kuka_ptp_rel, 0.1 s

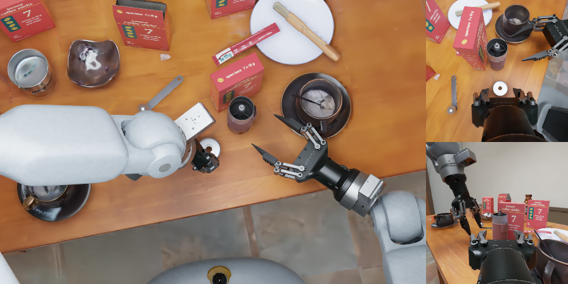R joints -93 69 31 100 13 11 -46, 387 -110 91, 66 74 -13, 74 -67 0, 71. L joints -29 -60 101 -112 -108 29 -23, 376 8 62, 17 -29 -94, -87 -50 0, 66. Camera 118 20 1273, 21 -2 -98, -10 -100 0

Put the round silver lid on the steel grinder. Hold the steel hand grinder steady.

R: GRIP(70.2)
L: PTP_REL {A1 -0.96, A2 -1.30, A3 1.90, A4 0.34, A5 -0.68, A6 -1.88, A7 0.75}
L: GRIP(64.7)
